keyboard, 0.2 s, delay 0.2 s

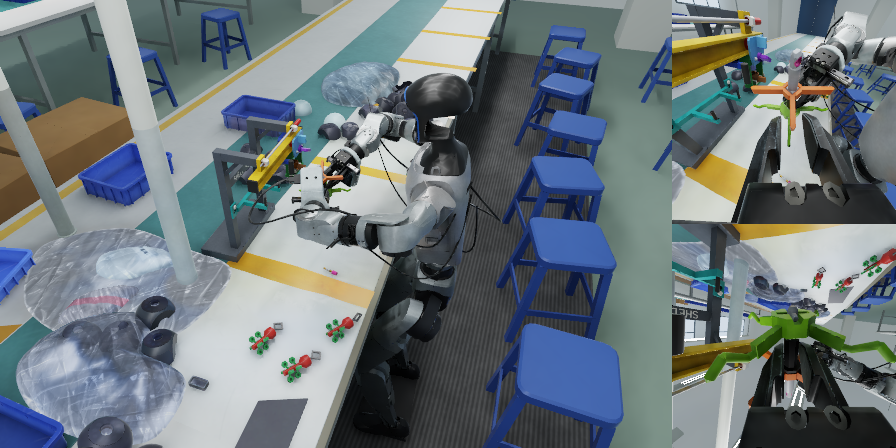R -31 653 966, -66 37 -66, 74 15 -65, 14. L -40 636 905, 8 23 97, 99 -10 -6, 19. Camera 893, 0 63 78, 100 0 0

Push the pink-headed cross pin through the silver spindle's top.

R> x14 L> d4 f24 s26 k3 q7 l1
